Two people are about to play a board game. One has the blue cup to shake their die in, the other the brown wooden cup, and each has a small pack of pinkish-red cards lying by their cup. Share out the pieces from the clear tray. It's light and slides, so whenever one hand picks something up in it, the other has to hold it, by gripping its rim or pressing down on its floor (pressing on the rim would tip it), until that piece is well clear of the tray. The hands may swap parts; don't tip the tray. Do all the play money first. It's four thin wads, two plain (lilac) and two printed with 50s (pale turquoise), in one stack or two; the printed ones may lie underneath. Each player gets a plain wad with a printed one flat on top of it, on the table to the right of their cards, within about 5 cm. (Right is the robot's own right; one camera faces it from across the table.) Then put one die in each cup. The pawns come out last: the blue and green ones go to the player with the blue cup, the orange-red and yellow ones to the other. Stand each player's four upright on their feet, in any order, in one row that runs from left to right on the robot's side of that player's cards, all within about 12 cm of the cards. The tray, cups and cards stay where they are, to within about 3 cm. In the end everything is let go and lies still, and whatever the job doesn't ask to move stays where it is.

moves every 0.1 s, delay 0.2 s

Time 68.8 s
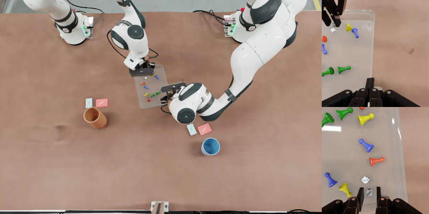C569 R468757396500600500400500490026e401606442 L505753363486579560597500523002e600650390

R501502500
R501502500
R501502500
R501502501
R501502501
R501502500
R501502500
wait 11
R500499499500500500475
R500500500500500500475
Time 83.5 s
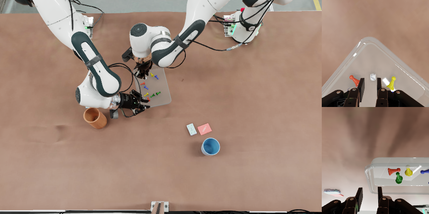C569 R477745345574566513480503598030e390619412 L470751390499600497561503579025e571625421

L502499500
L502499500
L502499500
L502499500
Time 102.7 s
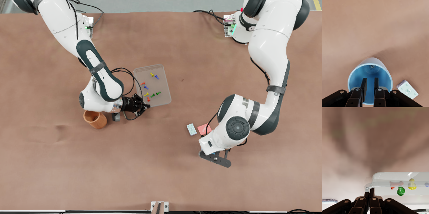C569 R477753345573567516478500598004e392624408 L550732288499600501406499534017e596637396

L456499567500450499500
L452508576499443498500
L453514580499439498500
L455515580499438499500
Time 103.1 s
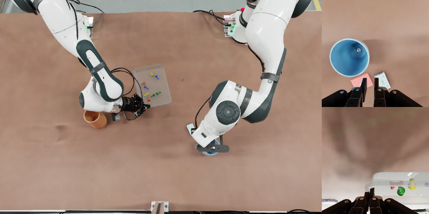C569 R477753345573567516478500598004e392624408 L538727302497600502400498496017e593627403

L456515578499437499505
L457513575498436500505
L456512573498436500505
L455512572498436500500
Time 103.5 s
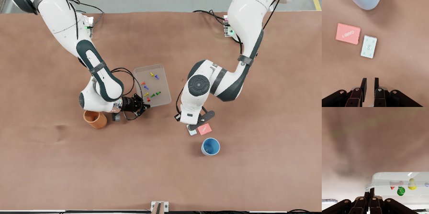C569 R477753345573567516478500598004e392624408 L519733330498600502427500431022e585617416

L453514572498436500500
L452516570498436501500
L456521561498442501500
L460525553498448501500
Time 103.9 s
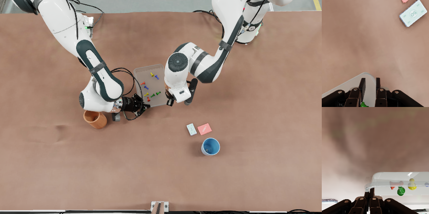C569 R477753345573567516478500598004e392624408 L503738354498600502485501401022e578613427

L473525533498463501500
L483525515497476501500
L491523498497487501500e479513510
L496520490497492501500e480514509
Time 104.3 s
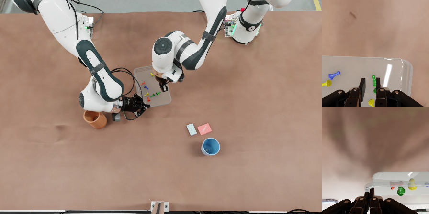C569 R477753345573567516478500598004e392624408 L493744370498600502525502403022e572613434

L496515487496496501500
L494511489496499501500
L493506490496501501500
L493504490497501501500
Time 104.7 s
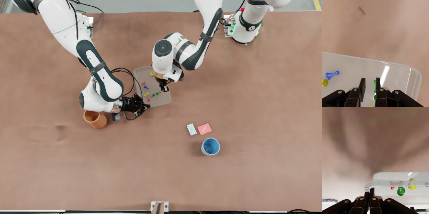C569 R477753345573567516478500598004e392624408 L494749371498600502535502406022e569616436

L493503490497501501500
L493503490497501501500
L493503490497502501500
L493503490497502501500
L493503490497502501500
L493503490497501501500
L493503490497501501500
L493503492497501501500
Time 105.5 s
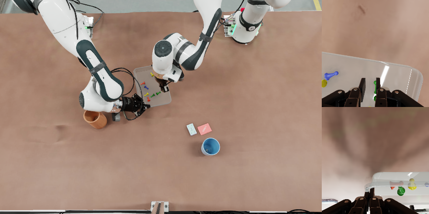C569 R477753345573567516478500598004e392624408 L493750371498600502535502406022e568616436

L493502493497501500500
L493502493497501500500
L494502493
L494502493
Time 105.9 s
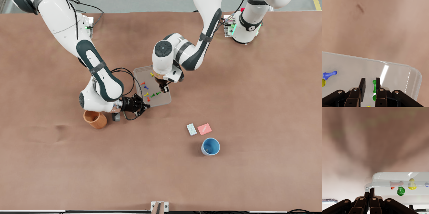C569 R477753345573567516478500598004e392624408 L493750371498600501535502406022e568616436

L494502493
L494502493
L494502493
L494502493
